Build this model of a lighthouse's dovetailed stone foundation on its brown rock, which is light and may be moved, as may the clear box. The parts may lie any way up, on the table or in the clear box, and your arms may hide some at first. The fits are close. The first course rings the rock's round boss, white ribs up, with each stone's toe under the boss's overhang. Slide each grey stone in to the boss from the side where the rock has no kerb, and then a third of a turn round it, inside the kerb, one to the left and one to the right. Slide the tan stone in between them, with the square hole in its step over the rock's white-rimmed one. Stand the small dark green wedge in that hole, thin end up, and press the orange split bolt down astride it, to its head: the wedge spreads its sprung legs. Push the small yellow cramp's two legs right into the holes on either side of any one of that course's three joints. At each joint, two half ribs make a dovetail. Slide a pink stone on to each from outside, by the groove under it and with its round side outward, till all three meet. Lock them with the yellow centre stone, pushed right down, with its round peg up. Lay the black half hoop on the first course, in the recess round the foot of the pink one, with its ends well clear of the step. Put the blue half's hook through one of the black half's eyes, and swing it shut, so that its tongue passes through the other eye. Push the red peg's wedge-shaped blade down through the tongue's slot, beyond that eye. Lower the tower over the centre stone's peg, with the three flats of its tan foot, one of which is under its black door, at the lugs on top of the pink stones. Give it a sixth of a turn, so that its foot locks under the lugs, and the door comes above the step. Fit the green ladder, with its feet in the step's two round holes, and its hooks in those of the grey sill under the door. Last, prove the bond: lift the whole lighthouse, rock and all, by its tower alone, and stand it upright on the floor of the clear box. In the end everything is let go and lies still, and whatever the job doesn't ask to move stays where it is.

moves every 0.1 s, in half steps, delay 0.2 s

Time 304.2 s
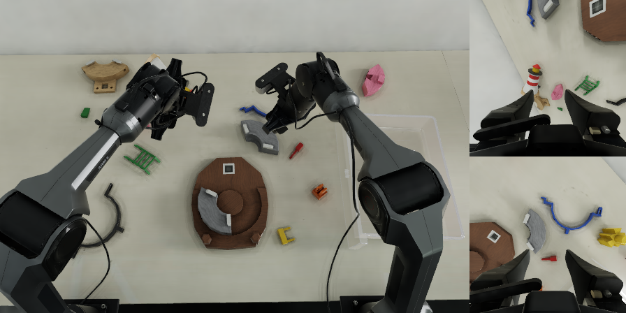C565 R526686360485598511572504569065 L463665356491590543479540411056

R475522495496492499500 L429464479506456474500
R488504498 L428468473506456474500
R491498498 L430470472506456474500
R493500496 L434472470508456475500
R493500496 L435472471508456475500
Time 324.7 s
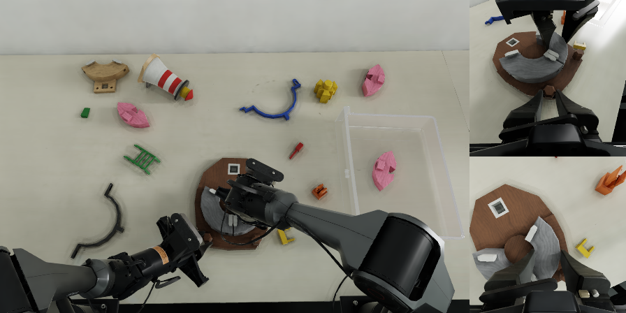C565 R511698307505599516589503454045 L486701291557572540558499419022

R495502503
R496502502
hold
R497502497502506501490
R494502495500514500490
R495502496500512500490
R495500496500510503490
R497500497500510503490
R497502497500510503490
R497502497500510503490
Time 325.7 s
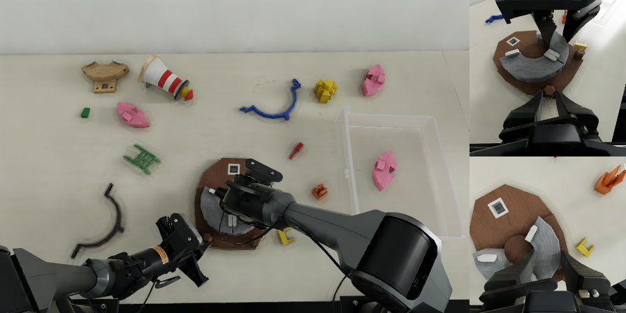C565 R511698306506599516588502453045 L486701291557572540558498419022

R497502497500510503490
R497500497500510503490
R497502497500508503490
R497502497500508503490
R497502497500508503490
R497502497500508503490
R497502497500508503490
R497502497500508503490
R494502495500516503490
R494502492500522503490
R494500492500522503490
R492502494500518503490
R491502498500516506490
R490502499500514506490
R490504499500514506490
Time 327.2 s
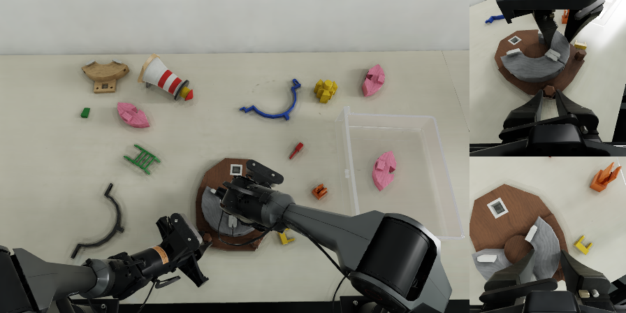C565 R512698305508599515586501450045 L486701291557572540558499419022

R490504499500514506490
R490504499500512506490
R490504499500512506490
R490504499500512506490
R490504499500512506490
R490504499500512506490
R490502499500512506490
R490502499500512506490
R488504498500520506490
R488502495500526506490
R487502497500524506490
R486504498502522507490
R486504501501520508490
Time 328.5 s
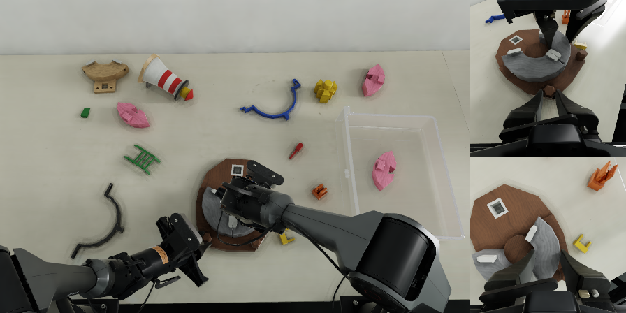C565 R512698305510598515585500447045 L486701291557572540558498419022

R486504501501518508490
R486504501501518508490
R485504503501518508490
R485504503502516510490
R485504503502516510490
R486504501502518510490
R486504501502518510490
R485504503501518508490
R486504501501516508490
R485504503502516510490
R484504500502524510490
R483504499502530510490
R483504499502528510490
R482504500502526510490
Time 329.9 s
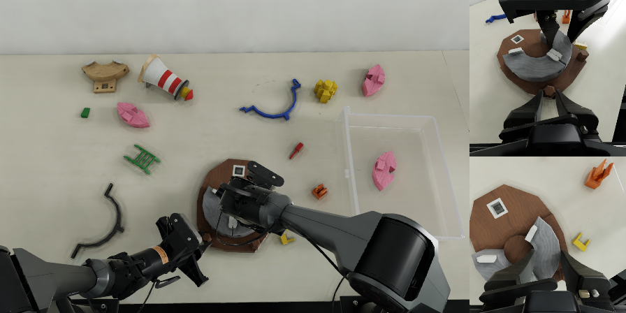C565 R512698304511598514583499445045 L486701291557572540559498419022

R482504503502522510490
R480506504502520510490
R480506504502520510490
R480504504502520510490
R480506504502520510490
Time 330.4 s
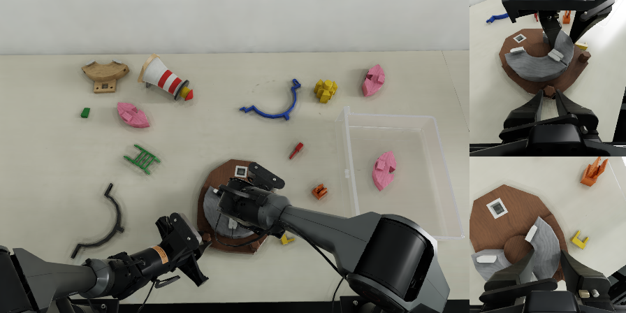C565 R512697304512598514582499443045 L486701291557572540559498419022

R482506506502518513490
R481506507502518513490
R481506507502518510490
R481506507504518511490
R482506506502518513490
R482506506502518513490
R480506504504524511490
R477506502504530511490
R479506503502530513490
R478506505502528513490
R478506507502524513490
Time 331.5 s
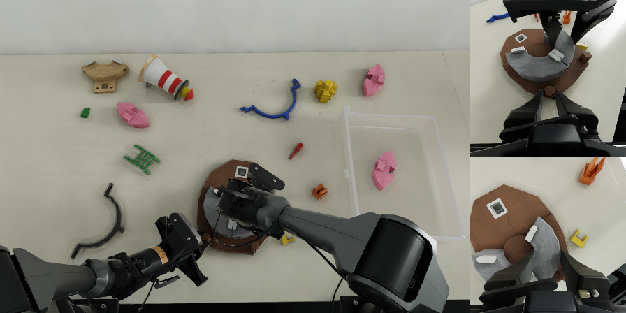C565 R512697303512598514580498441045 L486701291557572540559498419022

R478506507502524513490
R479506509502524513490 L504498501
R479506509502524513490 L504498501
R479506509502522513490 L506498500
R478504510504522511490 L504498498
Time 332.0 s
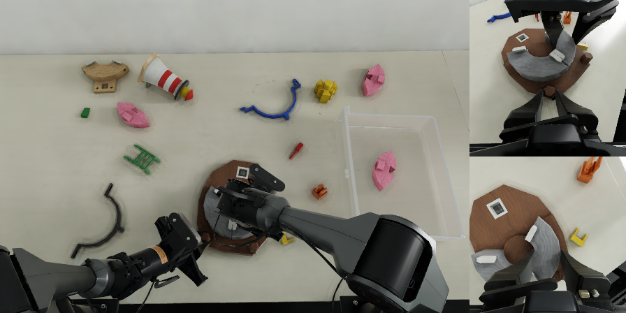C565 R512697303512598514579498439045 L486701291557572540559498420022

R479504509504522511490 L504498498
R479506509502522513490 L504498498
R479506509502520513490 L507498498
R478506510502520513490 L507498498
R478506510504520511490 L505498497
